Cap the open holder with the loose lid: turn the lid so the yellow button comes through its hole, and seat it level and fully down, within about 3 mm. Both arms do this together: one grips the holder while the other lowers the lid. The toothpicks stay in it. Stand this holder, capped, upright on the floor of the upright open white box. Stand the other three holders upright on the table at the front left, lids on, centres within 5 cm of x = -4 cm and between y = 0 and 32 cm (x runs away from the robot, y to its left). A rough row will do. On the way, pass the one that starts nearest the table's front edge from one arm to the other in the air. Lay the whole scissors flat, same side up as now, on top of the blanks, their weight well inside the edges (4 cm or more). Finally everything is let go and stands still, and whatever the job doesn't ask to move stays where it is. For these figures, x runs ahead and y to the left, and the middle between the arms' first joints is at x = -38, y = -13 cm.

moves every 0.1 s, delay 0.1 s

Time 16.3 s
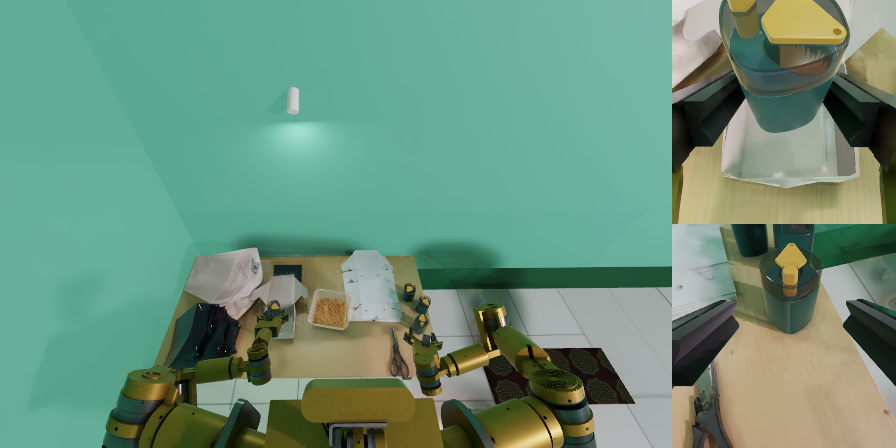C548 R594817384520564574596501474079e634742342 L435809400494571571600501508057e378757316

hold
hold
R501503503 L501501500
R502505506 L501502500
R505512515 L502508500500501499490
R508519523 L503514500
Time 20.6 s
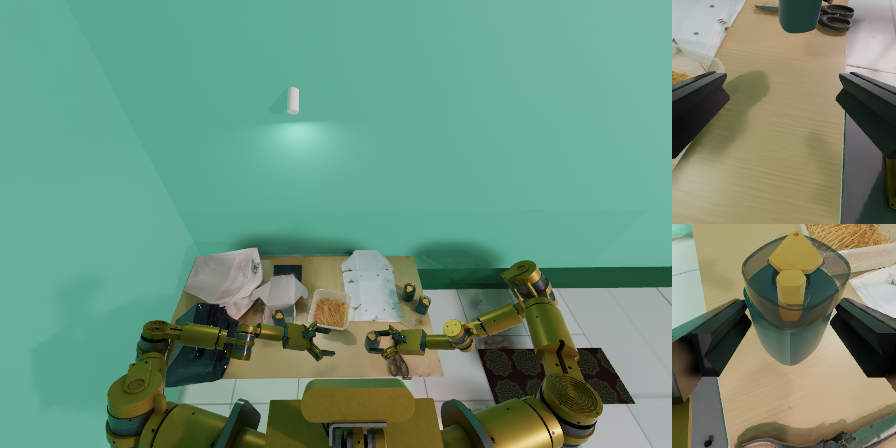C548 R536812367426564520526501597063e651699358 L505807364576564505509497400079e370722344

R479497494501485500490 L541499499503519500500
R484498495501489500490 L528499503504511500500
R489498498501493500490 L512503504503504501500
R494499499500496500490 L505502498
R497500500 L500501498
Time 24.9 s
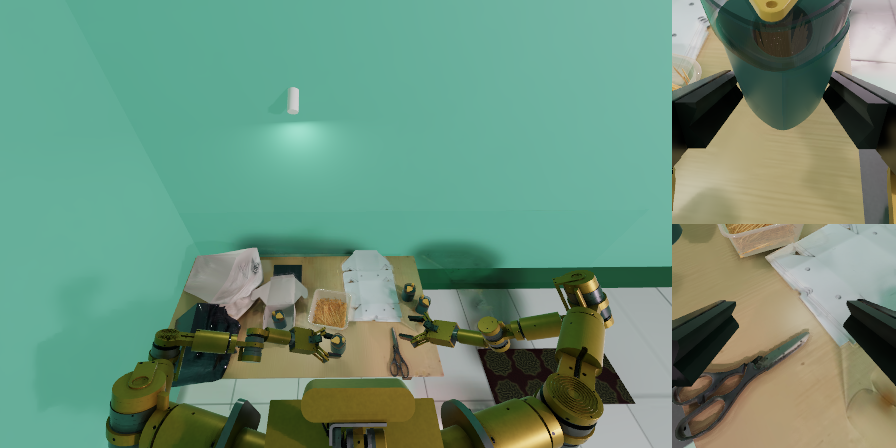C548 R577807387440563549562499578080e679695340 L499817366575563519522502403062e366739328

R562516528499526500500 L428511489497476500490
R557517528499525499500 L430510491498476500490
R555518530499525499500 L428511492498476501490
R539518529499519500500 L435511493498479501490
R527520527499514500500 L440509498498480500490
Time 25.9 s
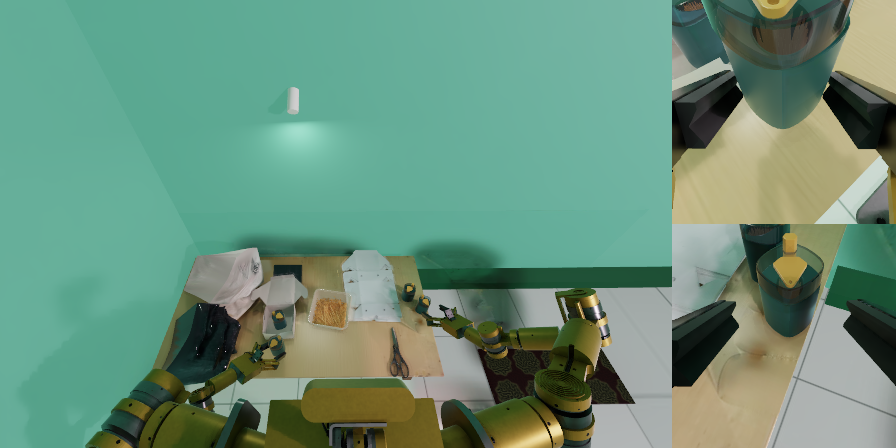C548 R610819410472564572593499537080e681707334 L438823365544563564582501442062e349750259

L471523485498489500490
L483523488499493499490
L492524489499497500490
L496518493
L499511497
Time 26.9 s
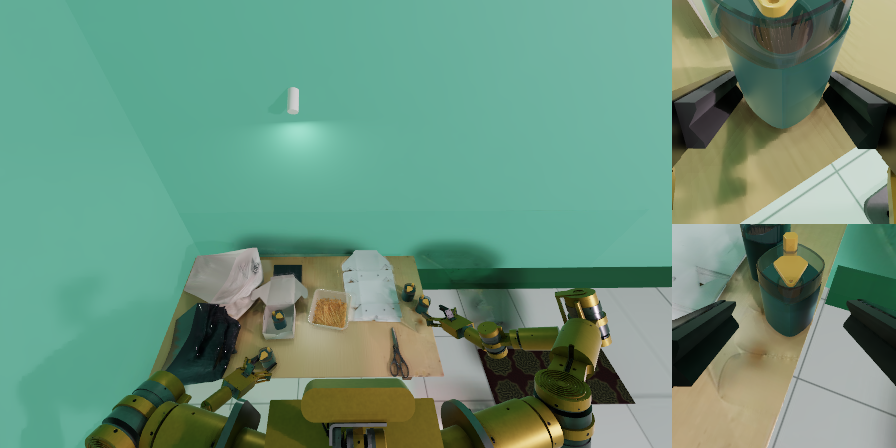C548 R610819410472564572593499537080e681707335 L430836359537565567587501451062e358751243

hold
R499502503 L499500500500500500519
R498504506 L499500500500500500519
R494511515 L500500500500500500517
R490518522 L500500500500500500505
R488521523 L498498497
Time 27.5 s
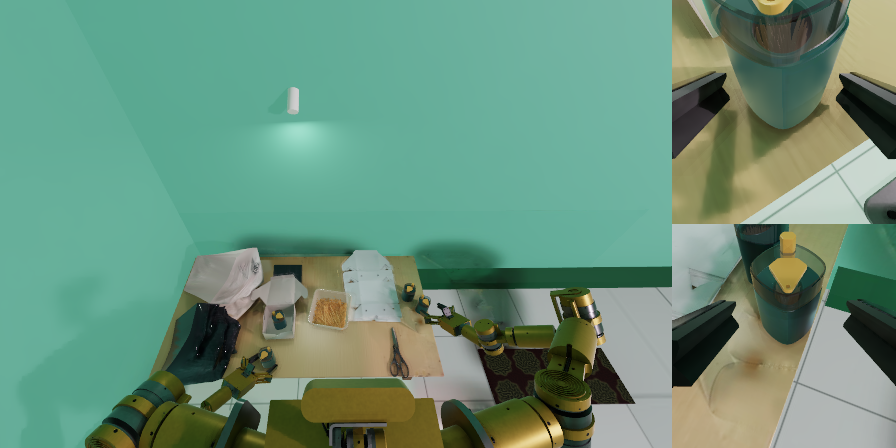C548 R608823417472564572593499537080e678710337 L430836359537565567587501451079e358750242

R489521522 L498496495
R492514515 L492488487
R494508508 L488480479
R497504504500500500460 L485479475
R499502501500500500460 L485480475
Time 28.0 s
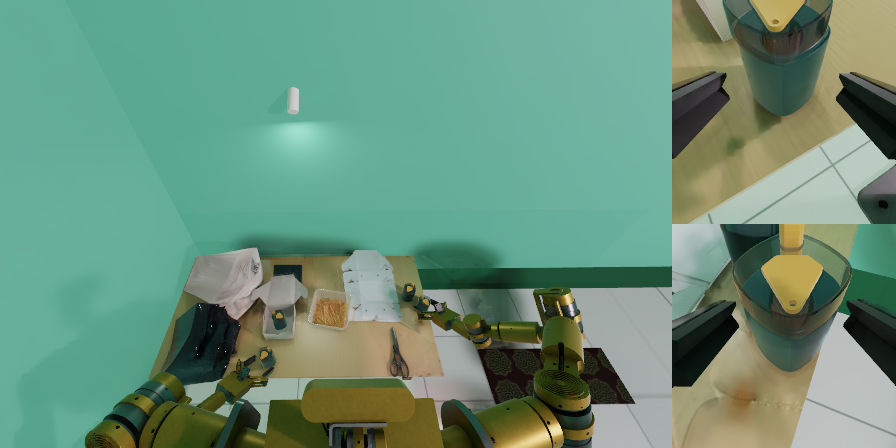C548 R604830423472564572593499537069e672715340 L426828352537564567587500451079e355745236

R500500500500500500460 L489487482
R500500499500500500460 L495495489
R500500500500500500460 L498498496
R500500500500500500460
hold
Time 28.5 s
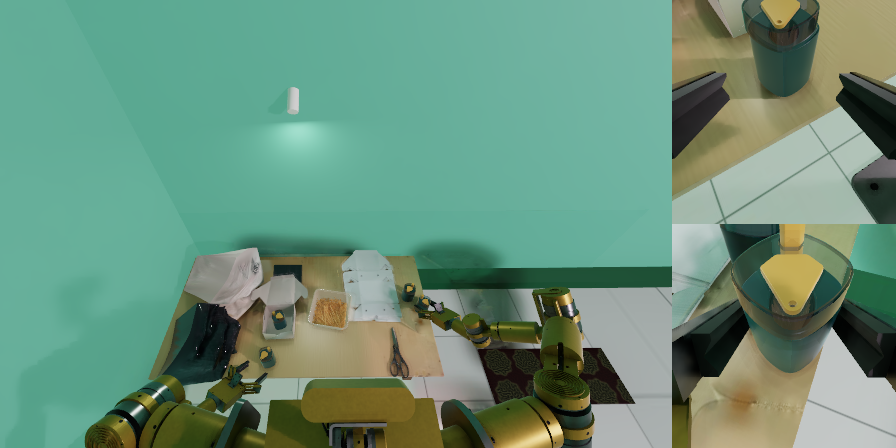C548 R604830424472564572593499537063e671715340 L423824347537565567587500451079e353738230

hold
R500499499
R501498499
R502493498
R503489496
R496484491
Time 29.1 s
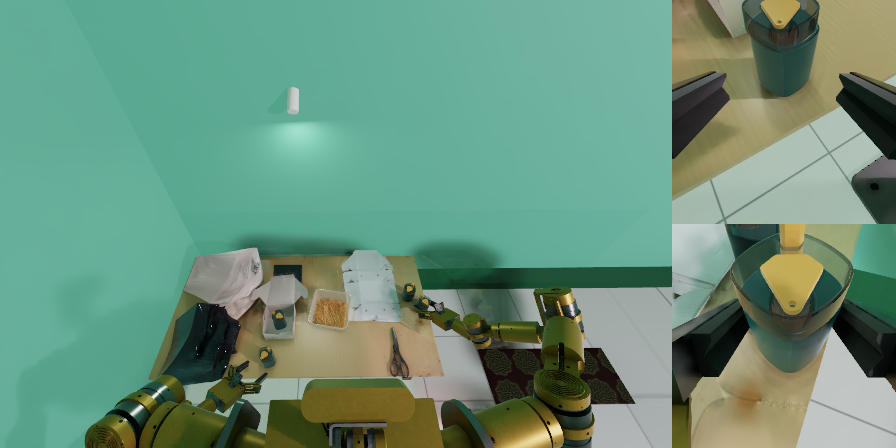C548 R604827422471564572593500537063e672714340 L423824347537565567587500451079e353738230

R489480486500498500490
R475483481500495501490
R466486479500494500490
R455492475500493500490
R446494474500492501490
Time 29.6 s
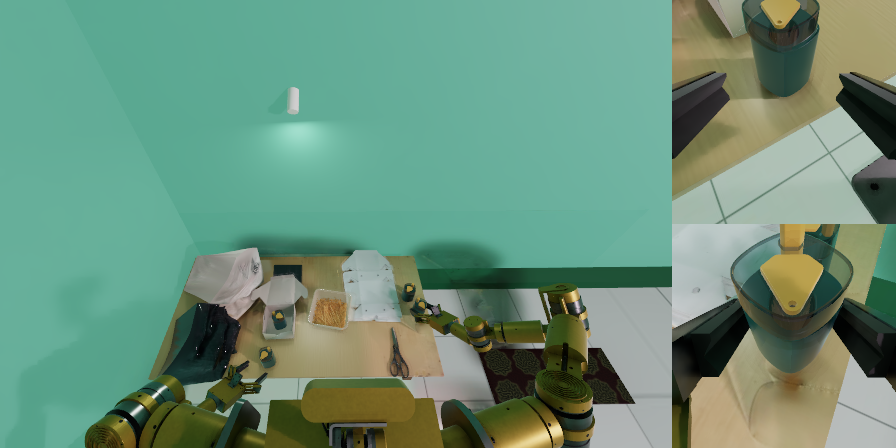C548 R591820412466564570590499544063e671712342 L423824347537565567587500451079e353738230

R441497472500491501490
R439499471500491500490e477521508
R438500470500491500490e473523507
R438500470499492501490
R436500470499491501490
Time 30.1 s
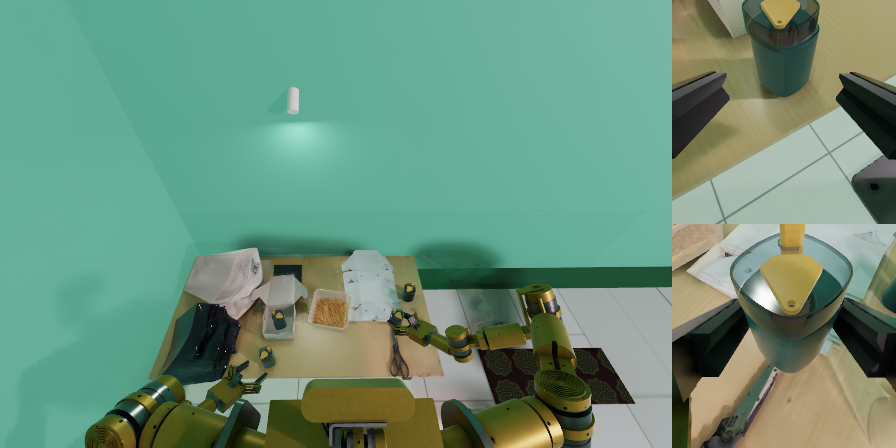C548 R561820397457564564582498557063e658720347 L423824347537565567587500451079e353738230

R435498472500490501490
R436499473500491501490
R435499473500491501490e461519504
R434499474500490501490e460517502
R435499475499491501490
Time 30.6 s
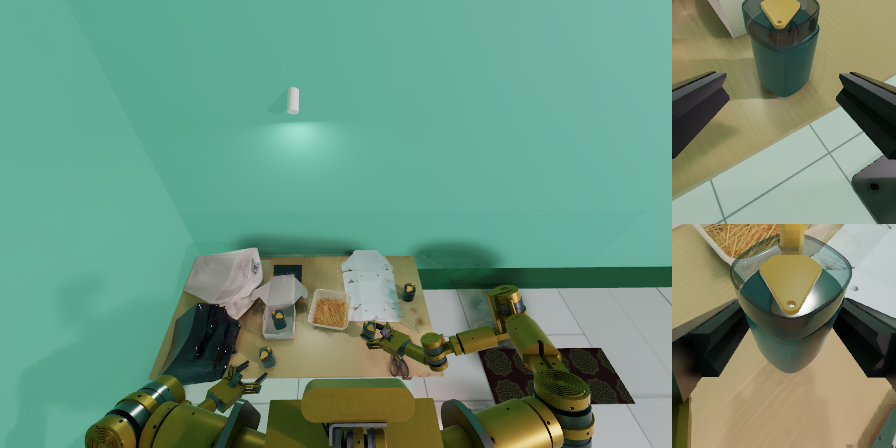C548 R529820383446564555571499570063e638728350 L423824347537565567587500451079e353738230

R435498477500491500490
R433497478500490501490
R434497481500490501490e457508497
R435496482500491500490e456507494
R434498481499492501490
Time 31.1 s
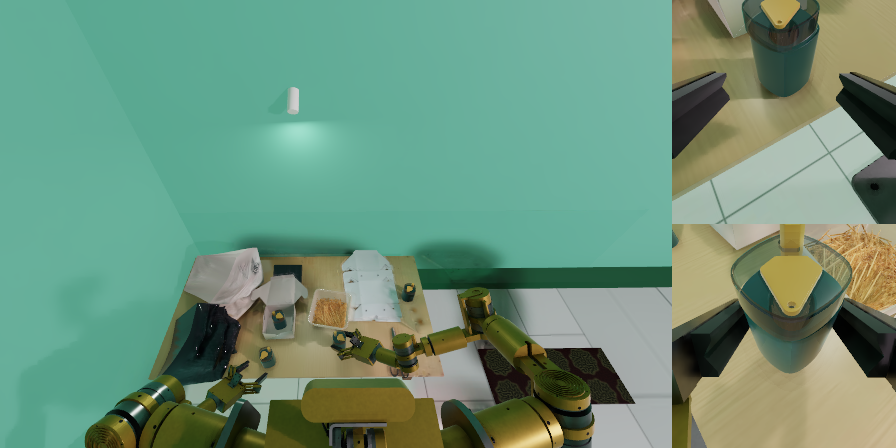C548 R499819374439564546559498581063e618732350 L423824347537565567587500451079e353738230

R435498484500491501490
R435498484500491500490
R435497484500491501490
R440499485500491501490e456499483
R445502486500492500490e457500479
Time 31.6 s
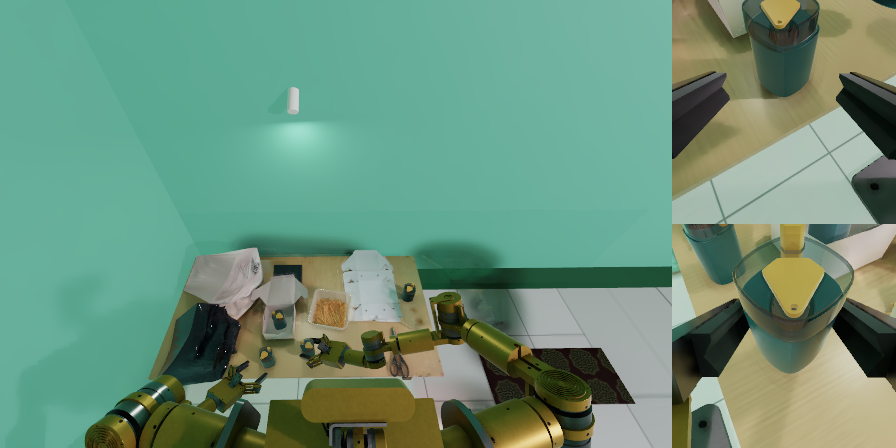C548 R464820365431564534543498590063e592731344 L423824347537565567587500451079e353738230

R456508487500495501490
R464512488500496501490
R479518493
R488517495500499500490
R496515496
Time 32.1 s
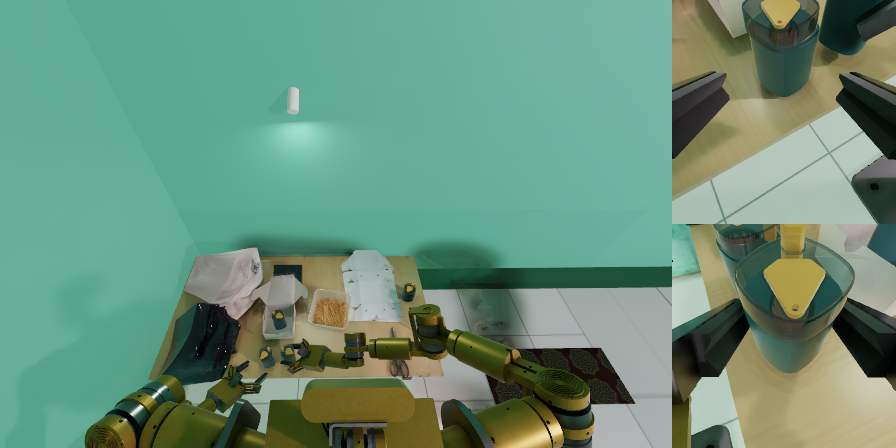C548 R448827361428563529537499593063e577731334 L423824347537565567587500451079e353738230

R498510497e499510490
R499506499e503510493
R501505499
R502502500
hold
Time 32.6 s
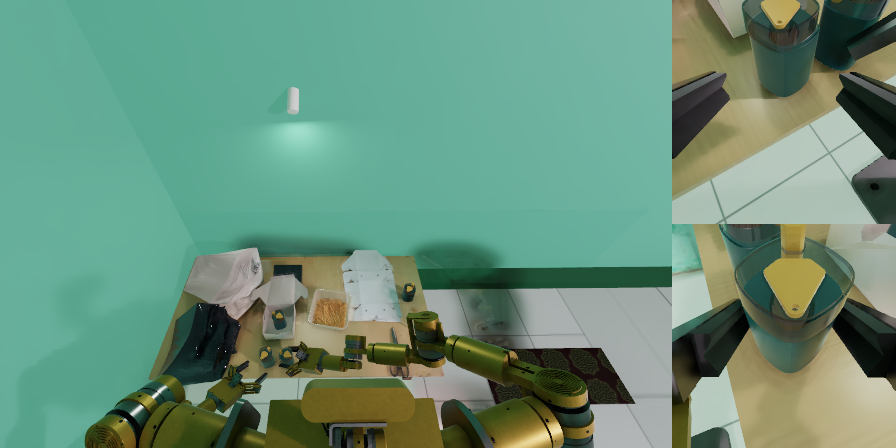C548 R447829360428563529536499593063e575734330 L423824347537565567587500451079e353738230

hold
hold
hold
R500501500500500500519
R500500500500500500519
R501501500500500499516
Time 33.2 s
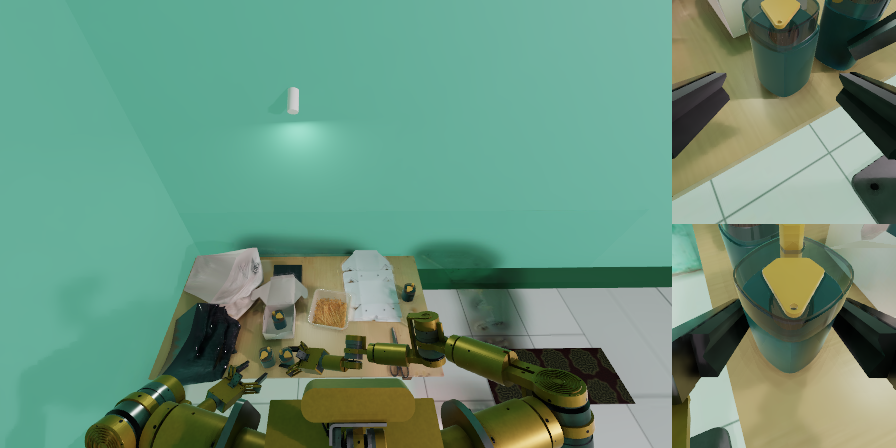C548 R447830360428563529537499593076e575735330 L423824347537565567587500451079e353738230

R500500499500500500505
R502497498e509508501
R505495498e514510503
R516488495
R524481492
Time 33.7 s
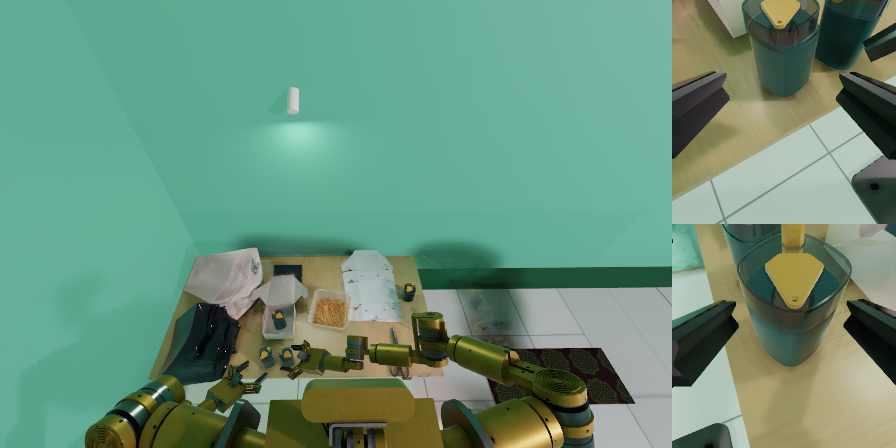C548 R450827358428564529537499593080e582737332 L423824347537565567587500451079e353738230

R530480496
R535481500
R545487511500502500500e547508514
R555492521500504500500e554508513
R562498527500505499500
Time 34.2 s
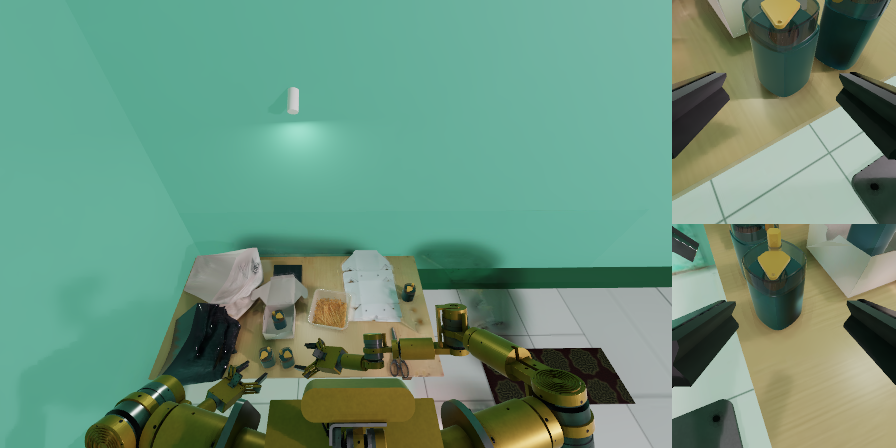C548 R470818359429563530539500592080e604740341 L423824347537565567587500451079e353738230

R563499530500505499500
R562500532500506499500
R563501532501505499500
R563500532501505499500
R563500533500506499500e553489498
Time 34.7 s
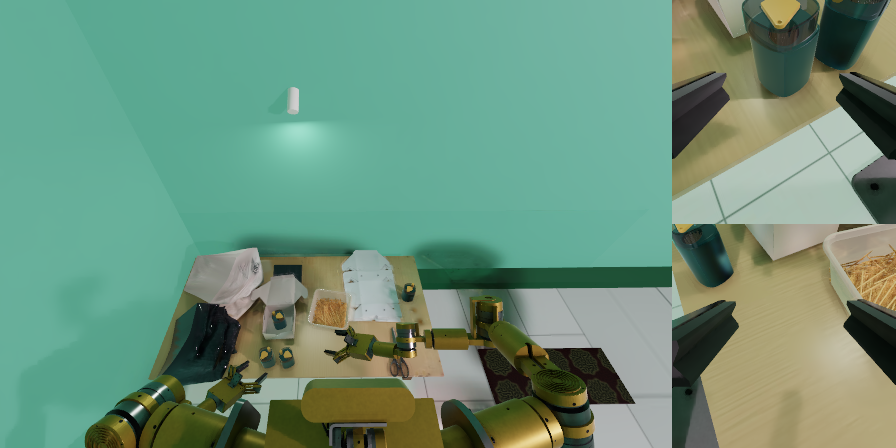C548 R497817373431563536546500589080e628737346 L423824347537565567587500451079e353738230

R563500532500505500500e553487495
R565501532500506500500
R566501532500506499500
R564500531500505499500
R564499532501505499500
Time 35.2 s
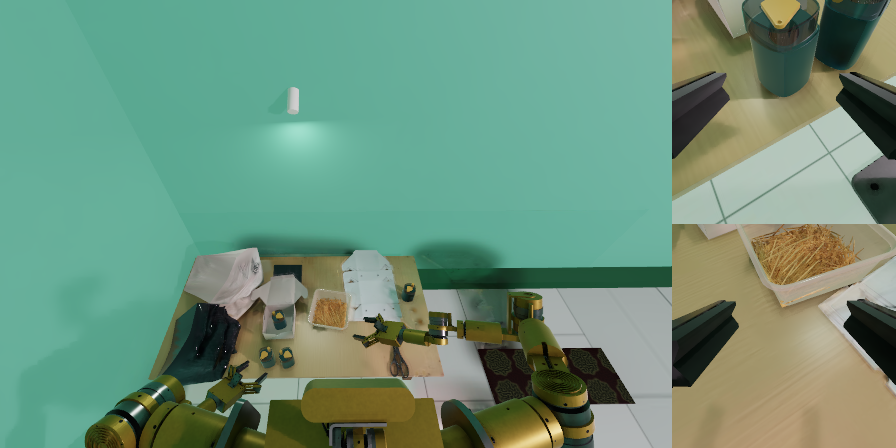C548 R531816389434563541554501584080e655727344 L423824347537565567587500451079e353738230

R563499532501506498500
R563499531500506498500
R563498532501505499500
R562497532501505500500
R563498531500505499500
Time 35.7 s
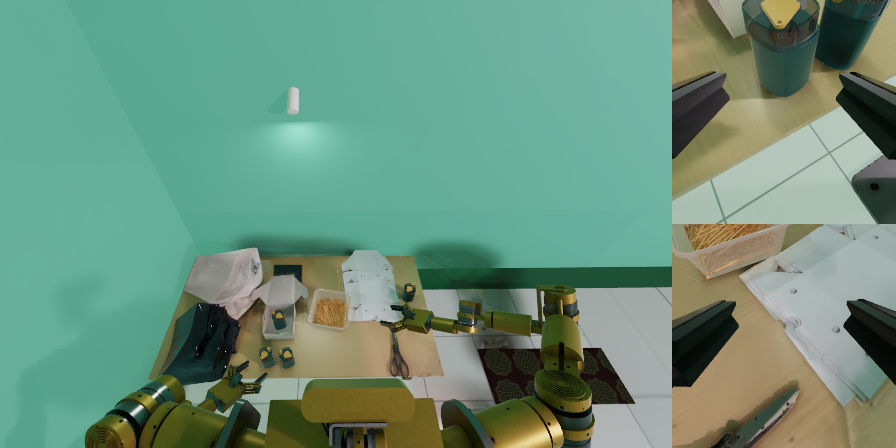C548 R562815405438563547561501579080e670712343 L423824347537565567587500451079e353738230

R562497532501505498500
R561498531501505498500e504469505
R558499533501505499500
R555500534501504499500
R537505530501503499500
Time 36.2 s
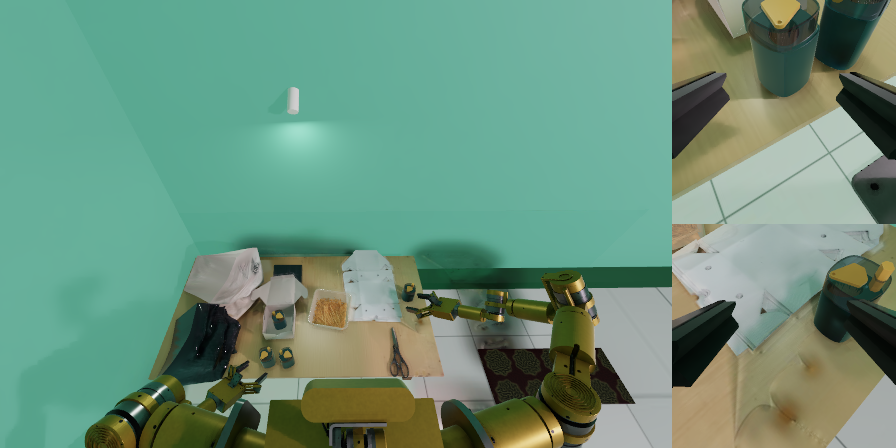C548 R591815420443564552568501574080e673698345 L423824347537565567587500451079e353738230

R524510528501502499500
R508510516
R499508506
R496504501
R499502500
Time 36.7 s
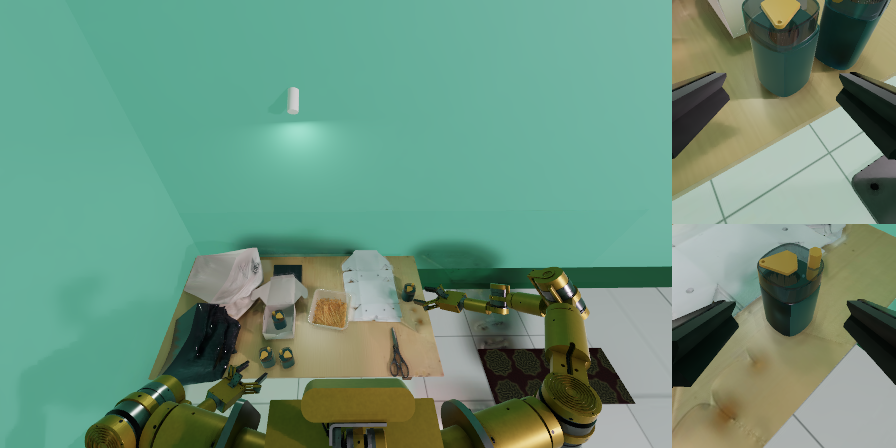C548 R599819429445564554569499572080e668698349 L423824347537565567587500451079e353738230

R500500500
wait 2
R497503503
R494505505
R487512511
R481519517
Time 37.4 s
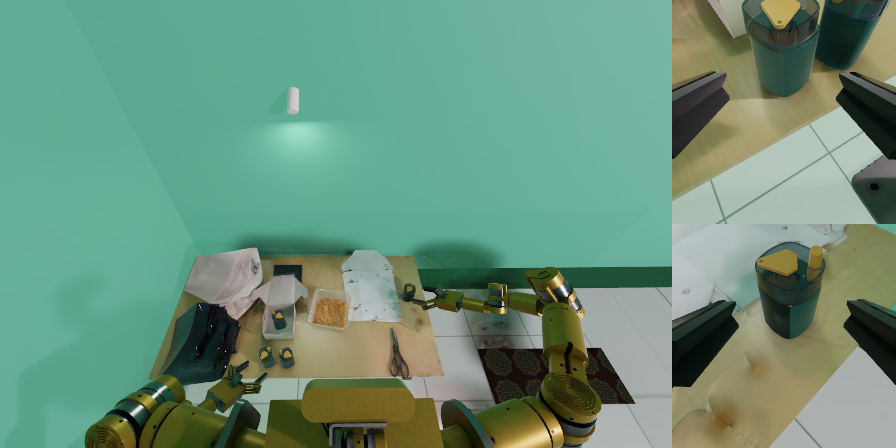C548 R598820431445564554570499572080e665700350 L423824347537565567587500451079e353738230

R478522517
R478522515
R484515509
R489509503
R495505501500500500460
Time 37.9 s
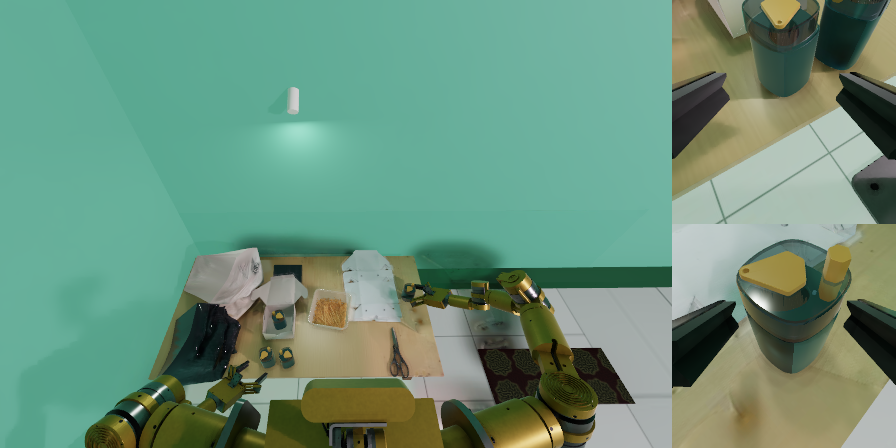C548 R589829440445563554570499572080e652709355 L423824347537565567587500451079e353738230

R499502501500500500460
R500501500499500500460
R500500500500500500460
R499500500500500500460
R501500500500500500460
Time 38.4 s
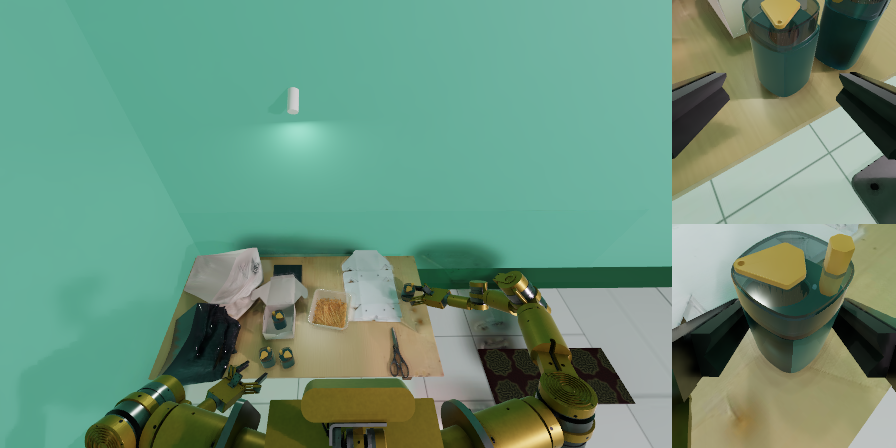C548 R588830439445564554569500572063e651710355 L423824347537565567587500451079e353738230

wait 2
R500499500
R500498500
R499492500
R499486499
R493480494
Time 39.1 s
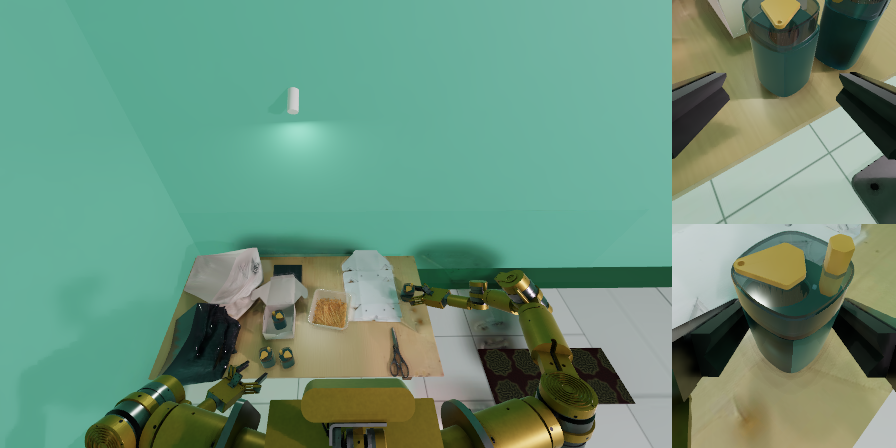C548 R587827439444564553569500572063e653708355 L423824347537565567587500451079e353738230

R486478487500499500490
R475480478500498501490
R468484471501497500490
R462490463500497501490
R457494458499497501490
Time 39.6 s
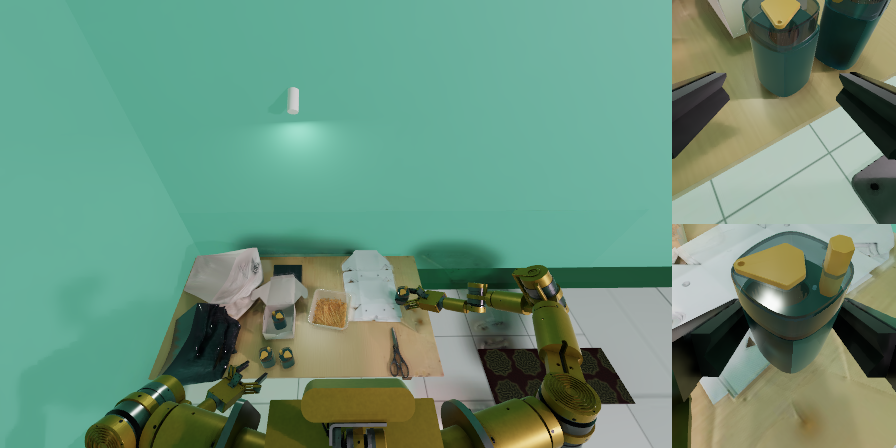C548 R573819425443564551565498576063e660705351 L423824347537565567587500451079e353738230

R456499454499496501490
R455500454499496502490
R454502452499497501490
R452502452499496501490
R448500453499496501490
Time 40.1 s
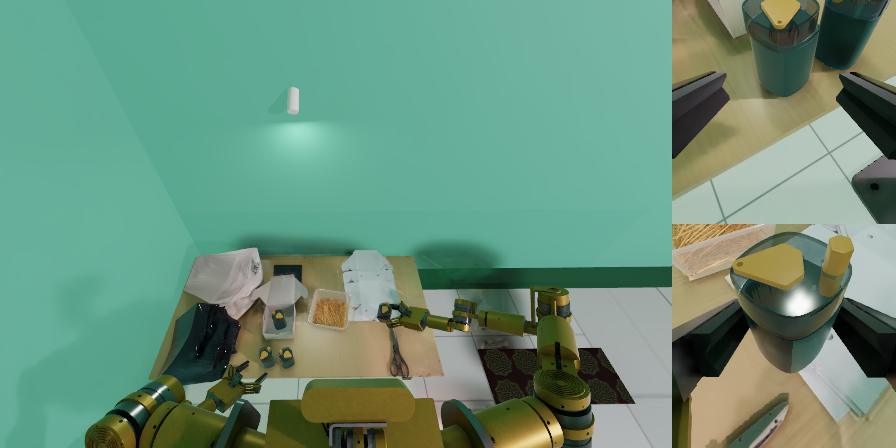C548 R550819402439564547560498580063e663722343 L423824347537565567587500451079e353738230

R446502454499495501490
R444501457499494501490
R442499459499494501490
R438498462500494501490
R438499465500494501490
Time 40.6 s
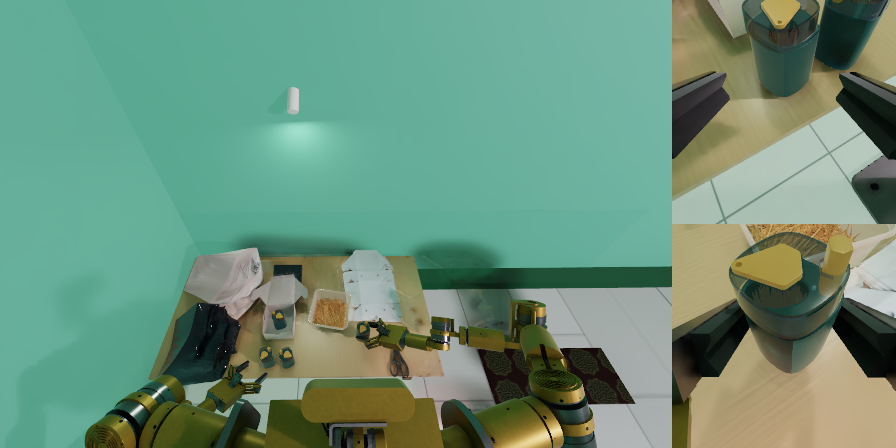C548 R526819383436564542553498585063e651736340 L423824347537565567587500451079e353738230

R434498468499494501490
R433497471499494501490
R433496475500493502490e448516495
R433497479500493501490e446513493
R438501480499495501490
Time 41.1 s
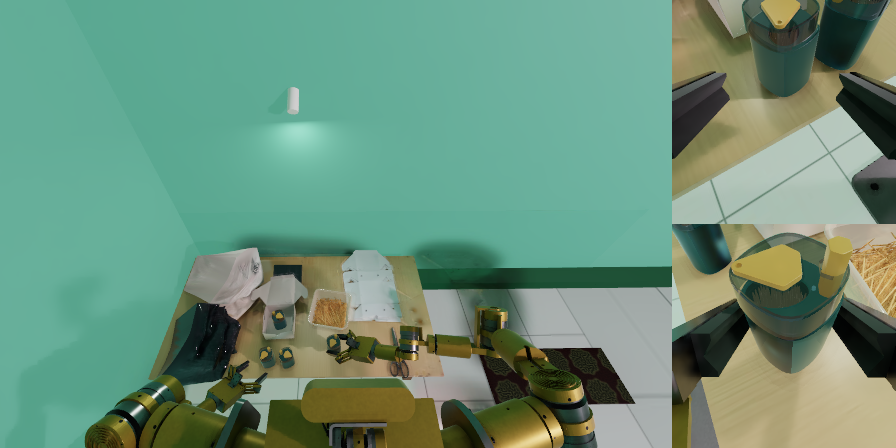C548 R490820368431564534543499590063e624745339 L423824347537565567587500451079e353738230

R442503482500495501490
R451507484500496501490
R460512488499497500490
R475515491
R488518497
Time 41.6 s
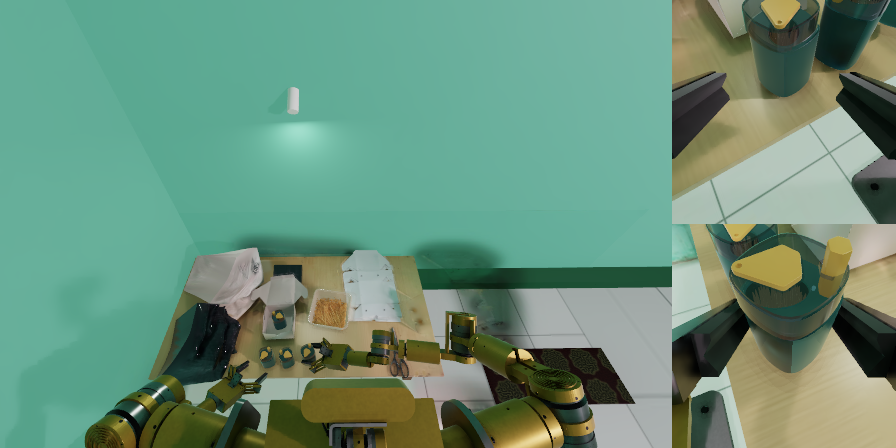C548 R467825361429564529537500593063e604747335 L423824347537565567587500451079e353738230

R495514498
R500511499
R499506499
R499503499
hold
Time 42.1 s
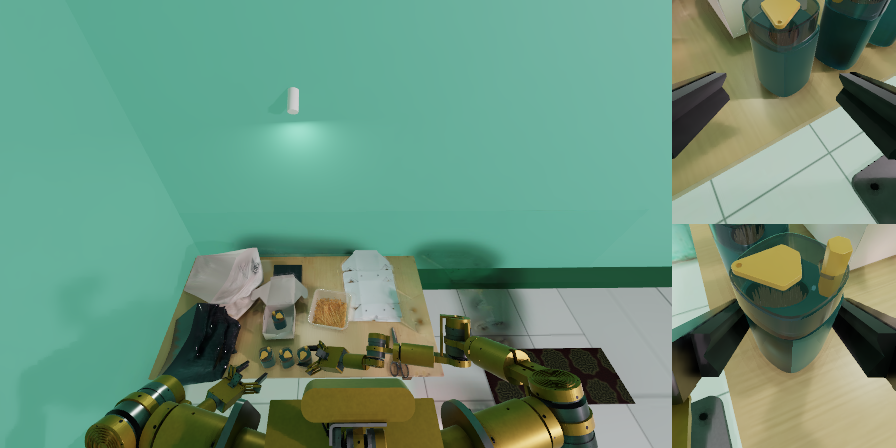C548 R466829361428563529537500593063e600747333 L423824347537565567587500451079e353738230

hold
hold
hold
R501500500501499500519
R501500500500499500519
R502501500500500500516
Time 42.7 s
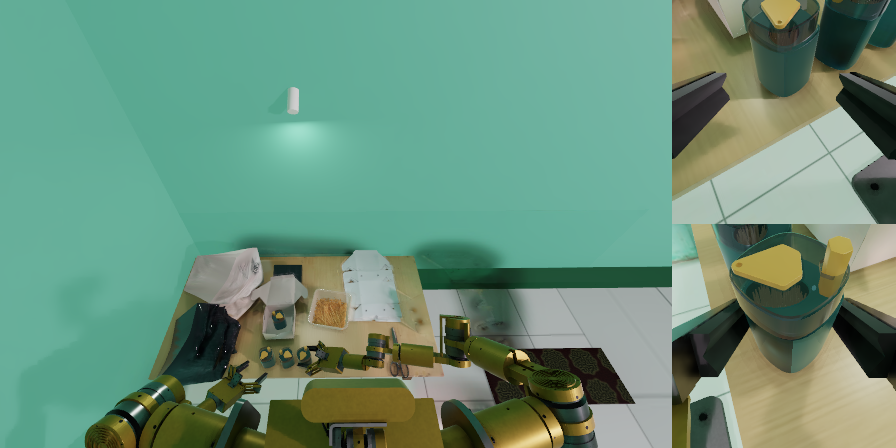C548 R466830360428564528536500593076e600747333 L423824347537565567587500451079e353738230

R500499501501500500505
R503497498
R506494498
R516486495
R526478491
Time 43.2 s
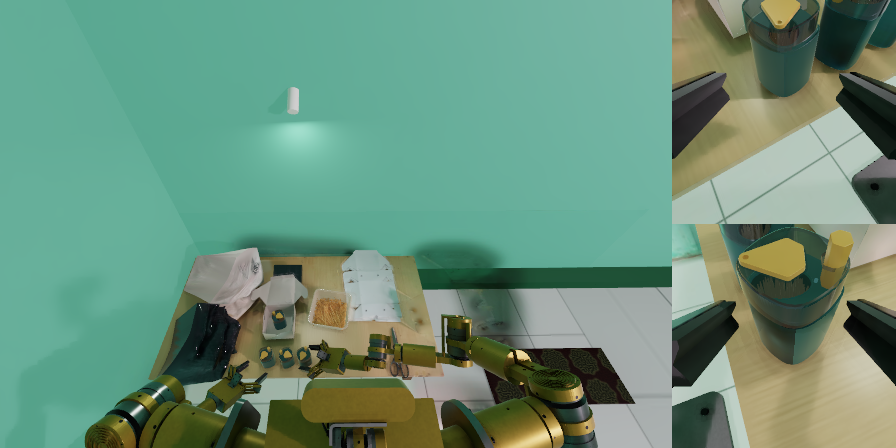C548 R469827358428564528536500593080e604748333 L423824347537565567587500451079e353738230

R537479493500504499493
R543483496499508498493
R553489499497514495488
R565495505496520493492
R565497505495522493488
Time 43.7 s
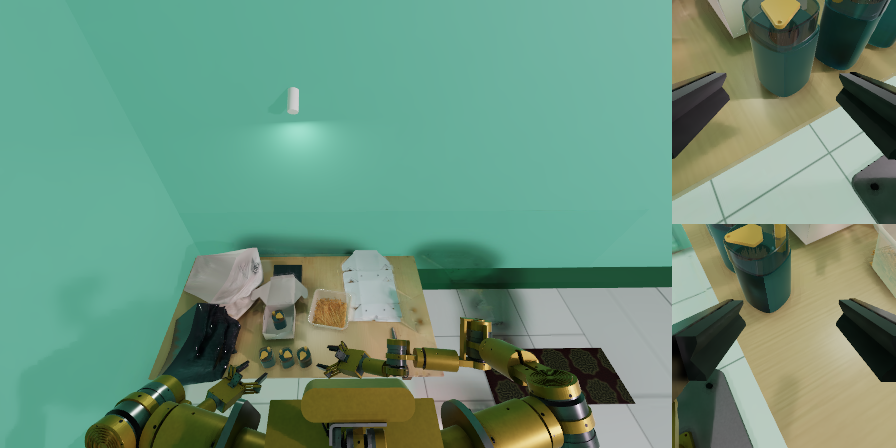C548 R491819358438569538552500586069e617752332 L423824347537565567587500451079e353738230

R568500505494524493492
R566499506493525494500e508511484
R566500506492525494500
R564500506491524495500
R566500507491524496500
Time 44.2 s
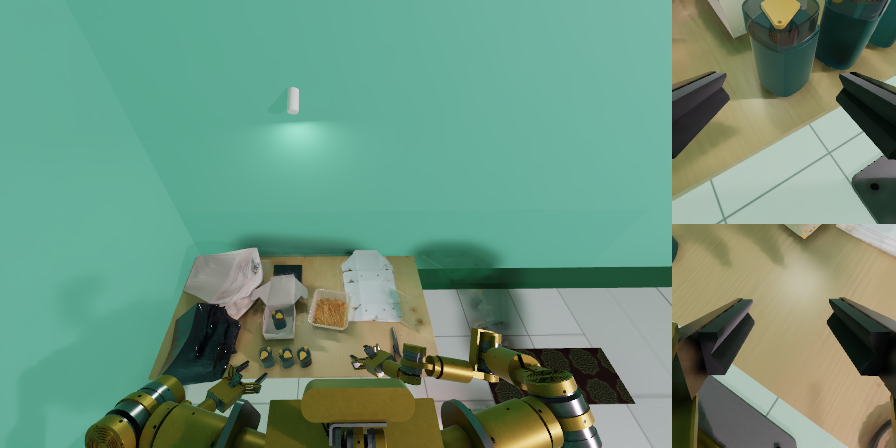C548 R532819363472582550587500549058e624757326 L423824347537565567587500451079e353738230

R567500509492524496500
R568501509492525496500
R556500508493521498500e519490513
R548500507493517499500e521487515
R531498509497510499500
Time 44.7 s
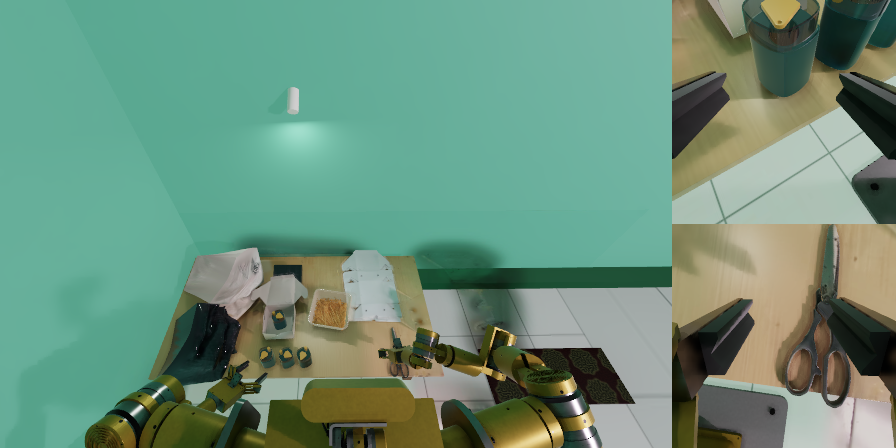C548 R561820366495590543599500512058e630755327 L423824347537565567587500451079e353738230

R517499506499506500500
R506499502
R503499501e502495506
Re501496505
R501499502
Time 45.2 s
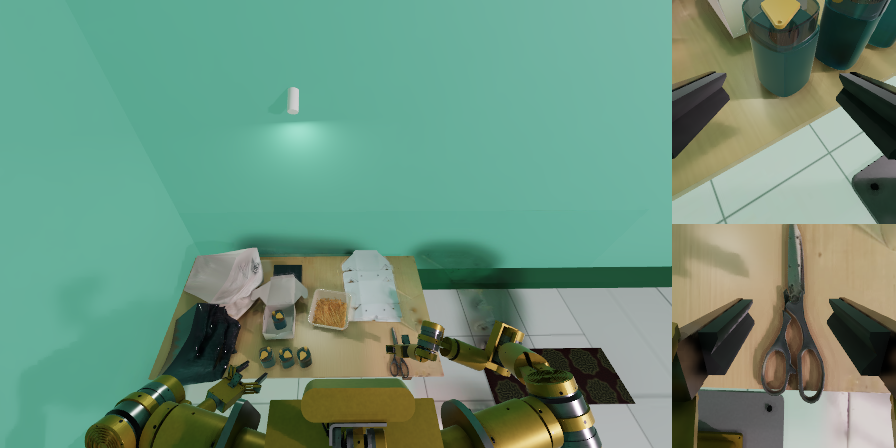C548 R567820367498591541600500504058e634753330 L423824347537565567587500451079e353738230

hold
hold
R500504501
R500508501501500500500
R502519501503501499500
R502529501504501499500e506504492
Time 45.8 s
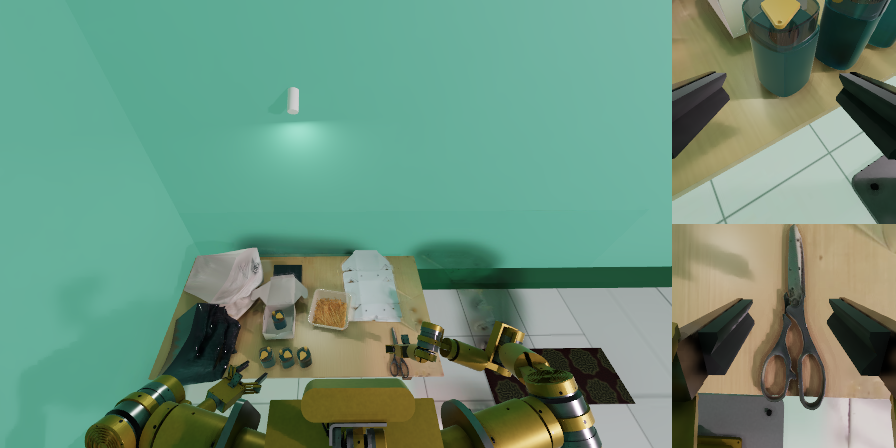C548 R568822369498590543600500504058e634754329 L423824347537565567587500451079e353738230

R502532498503500500500e507503493
R502528499503500499500
R503520498
R500513497
R500505499500500501460
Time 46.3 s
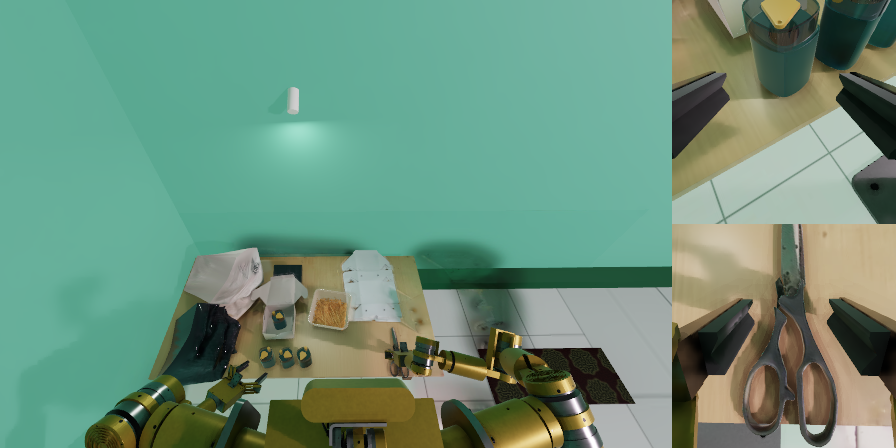C548 R568835369499588548600499503058e636756325 L423824347537565567587500451079e353738230

R501502499500500500460e502496506
R501501500500500500460e501496506
R499498503501500500467
R500500500500500500467
R500500499500500500467
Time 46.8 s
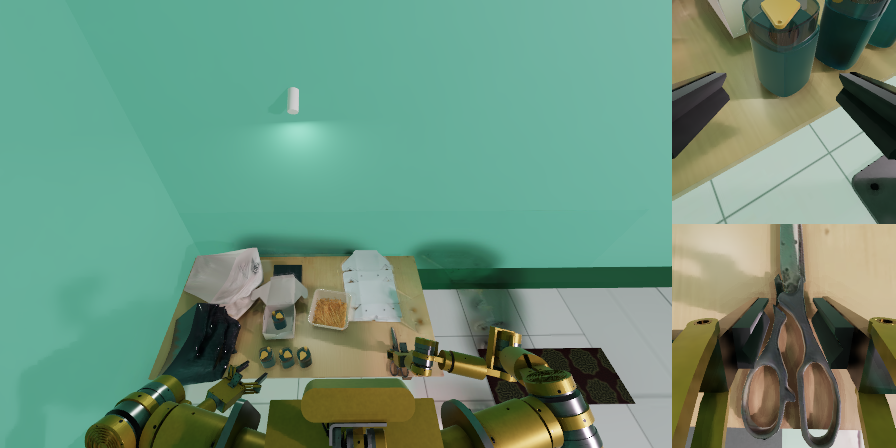C548 R568836369499588548600500503035e637755326 L423824347537565567587500451079e353738230

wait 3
R500498500
R500495501
R499487504
R498479508
R494477526500498500490e498483524
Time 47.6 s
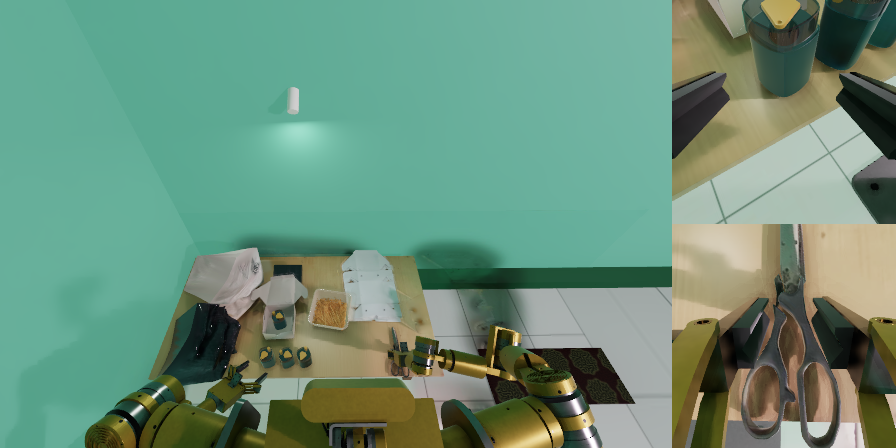C548 R568831369500588547600499503035e636753329 L423824347537565567587500451079e353738230

R490479543500497500490e497478529
R490483559502497500490
R488489566502497501490
R489494567501497500490
R489497567500497500490
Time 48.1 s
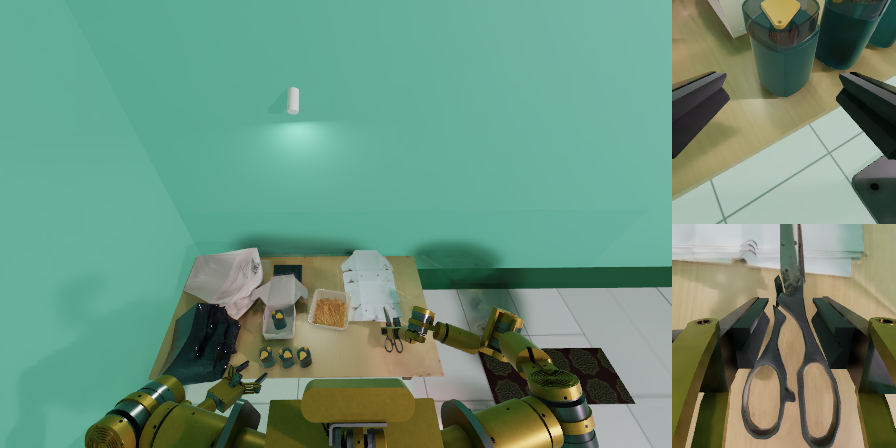C548 R562826397496588547599499511035e631744340 L423824347537565567587500451079e353738230

R486497567500497501490
R487497565500498500490
R490502558500498500490
R486503555501497501490
R491510541
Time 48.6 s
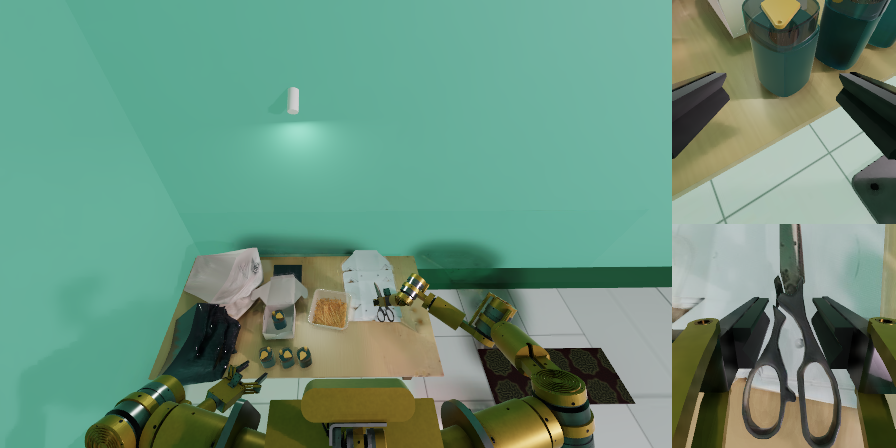C548 R555827430492588547598499518035e620737347 L423824347537565567587500451079e353738230

R491513529500500500490
R494513513
R498513501
R499509499
R500505499
